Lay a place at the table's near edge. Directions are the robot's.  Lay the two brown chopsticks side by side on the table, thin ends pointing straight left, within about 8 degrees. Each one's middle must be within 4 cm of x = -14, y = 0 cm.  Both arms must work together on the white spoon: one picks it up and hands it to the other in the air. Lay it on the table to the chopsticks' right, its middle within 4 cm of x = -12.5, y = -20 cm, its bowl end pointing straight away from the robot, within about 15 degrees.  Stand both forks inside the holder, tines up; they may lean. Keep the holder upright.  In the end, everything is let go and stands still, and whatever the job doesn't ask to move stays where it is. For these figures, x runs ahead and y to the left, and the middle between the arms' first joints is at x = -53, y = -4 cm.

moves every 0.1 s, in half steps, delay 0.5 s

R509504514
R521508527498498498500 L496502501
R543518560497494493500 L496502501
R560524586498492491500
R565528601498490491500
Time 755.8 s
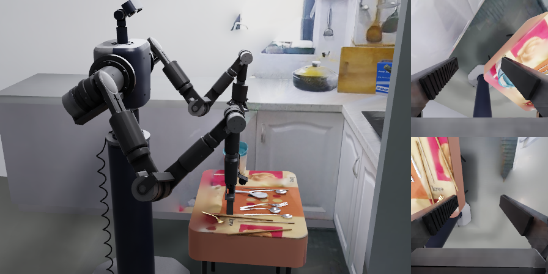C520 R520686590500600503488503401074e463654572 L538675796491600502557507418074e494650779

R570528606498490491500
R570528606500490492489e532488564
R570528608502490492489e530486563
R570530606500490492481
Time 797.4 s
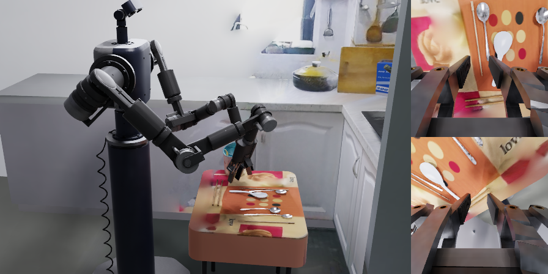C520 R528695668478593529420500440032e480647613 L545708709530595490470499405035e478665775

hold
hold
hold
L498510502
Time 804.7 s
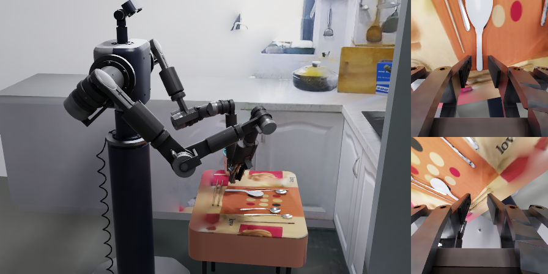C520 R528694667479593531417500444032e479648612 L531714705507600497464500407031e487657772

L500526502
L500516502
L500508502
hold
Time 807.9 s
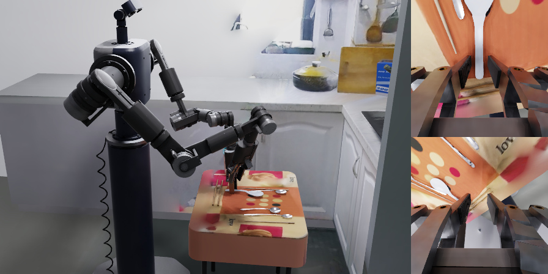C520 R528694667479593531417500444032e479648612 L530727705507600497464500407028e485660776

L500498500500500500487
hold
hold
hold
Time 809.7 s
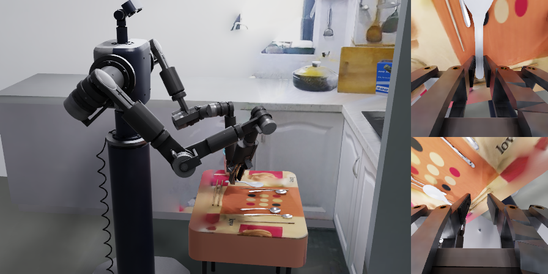C520 R528694667479593531417500444032e479648612 L530715706507600498464501407014e488657774

hold
hold
L497496495500510500490
L492490490500518500490
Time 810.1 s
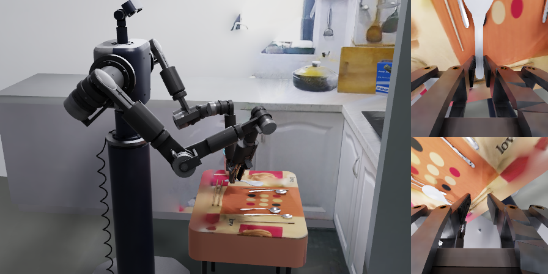C520 R528694667479593531417500444032e479648612 L530714705507600498464500407014e489656774

L486480479500536500490
L480470469498554500490
R501502515 L480466467498558500490
R504502529502500502500 L482466468500558498490
R508502559507500506500 L488474477500540498490
R512502582511500506500 L493484486500524500490e501494486
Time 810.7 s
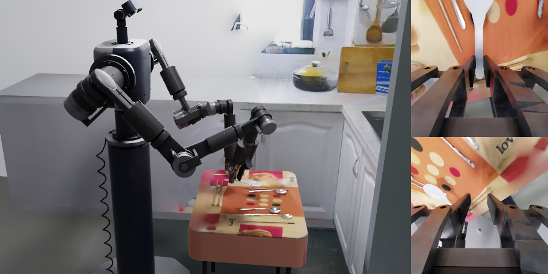C520 R528694667479593531417500444032e479648612 L528713703506600497454500411014e490655774

R506500569507500506500 L497492493500510500490e492502488
R503498546505500503500 L497498495
R501498523
R501498506
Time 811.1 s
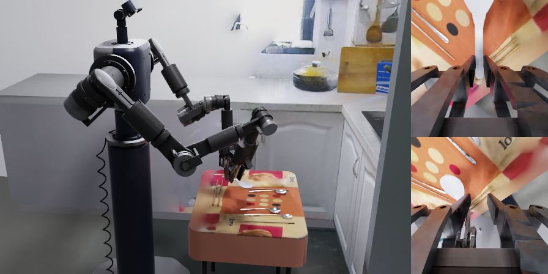C520 R529696673477591533417499445032e479647616 L524706697504600494420500440014e494650773

hold
hold
hold
hold
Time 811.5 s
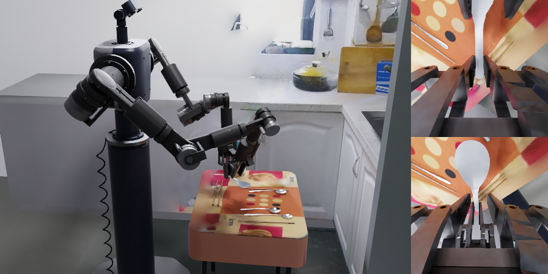C520 R530696683475589537417499445032e481644622 L524705696504600494417500445014e495649771

R499508504
R498514508
R496528518500498502500
R495540524
R492534521
R491528514
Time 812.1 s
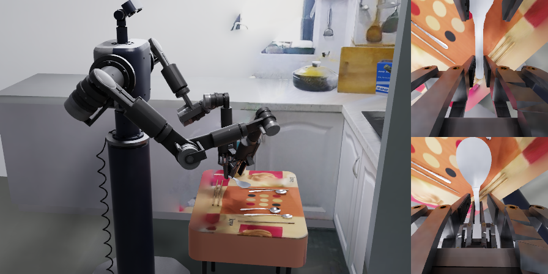C520 R531696683475589538417500445032e481644622 L524705696504600494417500445014e494649771

R494518509e502500490
R495510505e505498487
R499508496498498500468
R498502498500500500468
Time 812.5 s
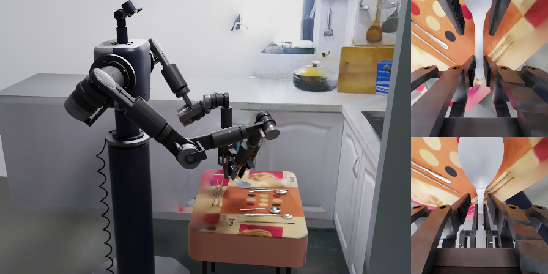C520 R531702687474589538417500445032e480644624 L524705696504600494417500445014e494649771

R500500498500500500480
R500502498500500500486
R500500500500500500486
R500500500500500500486
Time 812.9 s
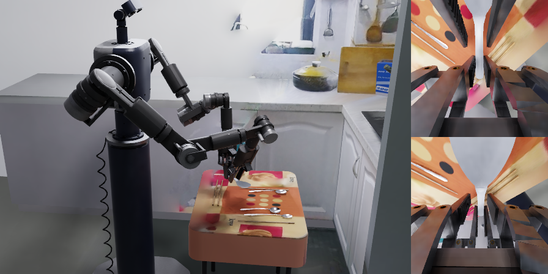C520 R529705689474589538417499444020e480645624 L524705696505600494417501444014e494649771

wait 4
L500500500500500500523
L500500500500500500523
L500500500500500500520
L500500500500500500505
hold
hold
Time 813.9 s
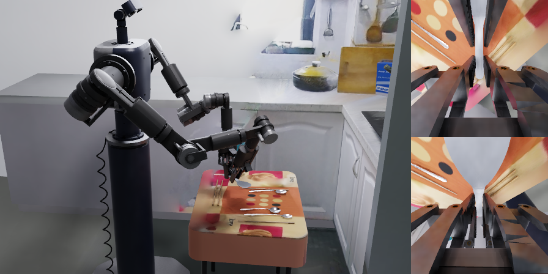C520 R529705689474589538417499444016e480645623 L524705696505600494417501444016e494649771

hold
L500490502
L497482505
R491504486500490500490 L494458511
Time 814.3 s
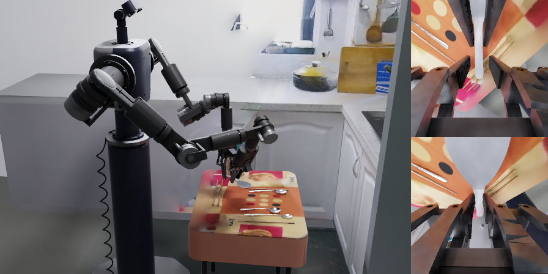C520 R529705689474589538417499444016e480645623 L524705696505600494417501444035e495649771

R481508472500480500490 L490440516
R463518439498462500490 L481432541
R448524414498444500490 L472430566
R443528399498438500490 L471438572
R440530394498436500490 L472442568
R445534401498440502490 L480460547
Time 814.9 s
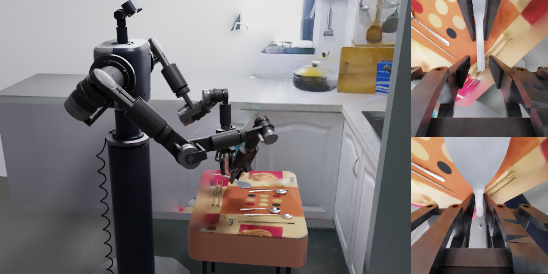C520 R527706686471589536422500438016e480645621 L521697699504600495417500445035e495649773

R449536410498446502490 L490476529
R470546445498470500490 L495488513
R490556480498492500490
R495542495 Le510492510
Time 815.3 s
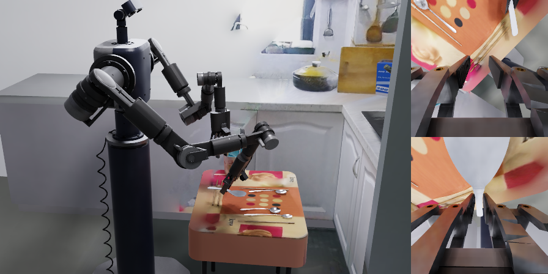C520 R515711666458589519460501409015e480646613 L515683713504600494417500445035e496649776

R496526499 Le512492513
R498514500 L503500505
R498508500
R500504502500500500514
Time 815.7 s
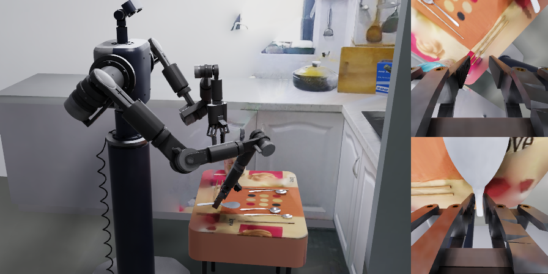C520 R508720655455589507484500401015e478648607 L514680716504600494417500445035e497650778

R500502502500500500509
R500500502500500500508
hold
hold
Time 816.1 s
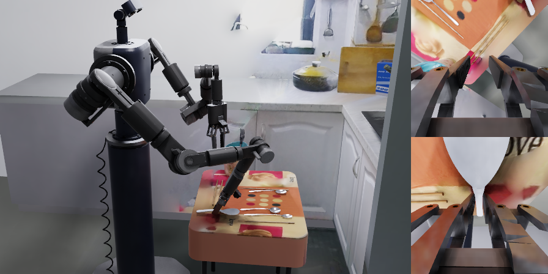C520 R508724654455589507484500401015e477649607 L513680716504600494417500444035e497649779

hold
hold
hold
hold
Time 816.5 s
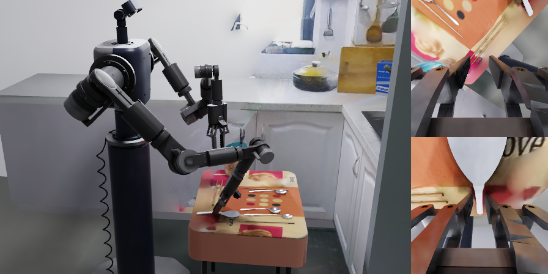C520 R508724654455589507484500401023e477649607 L513680717504600494417500445035e498649780

hold
R500486500
R500472500
R501444486
R499420473
R498418438
R496420411
R499444424
R502466449
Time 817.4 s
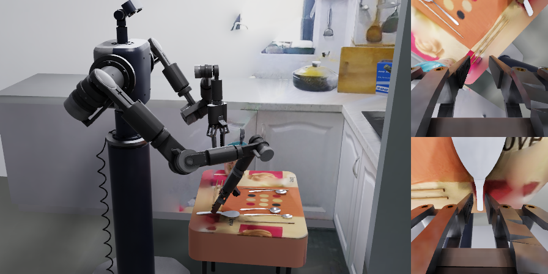C520 R506718653454588506485499401023e477649605 L513680717504600494417500445035e498649780

R501484476
R502496492
hold
hold
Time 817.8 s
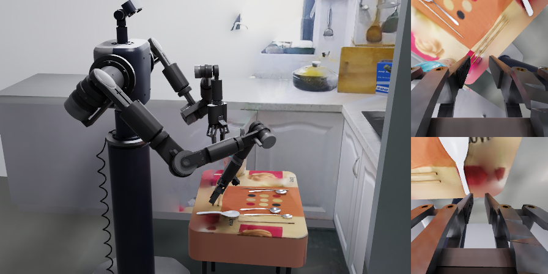C520 R506702639454589506485499401023e478647596 L513680717504600494417500445035e498649780

hold
hold
hold
hold
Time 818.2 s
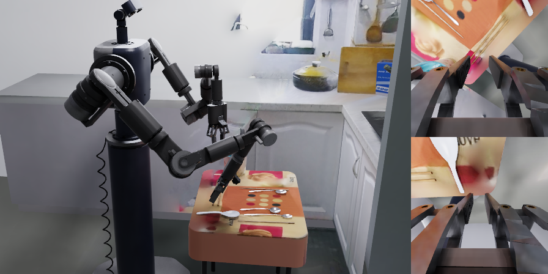C520 R505700637454589506485499401023e478646592 L513680717504600494417500445035e498649780

hold
hold
hold
hold
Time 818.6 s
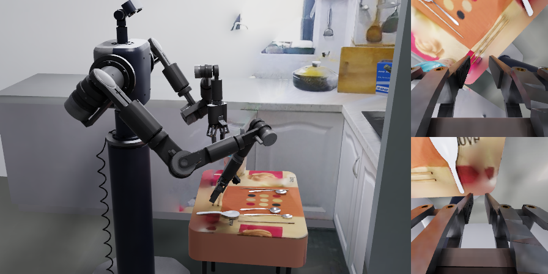C520 R505700637454589506485499401023e478646592 L513680717504600494417500445035e498649780

hold
hold
hold
hold
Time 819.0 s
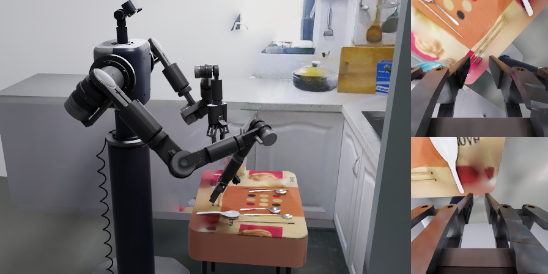C520 R505700637454589506485499401023e478646592 L513680717504600494417500445035e498649780

done
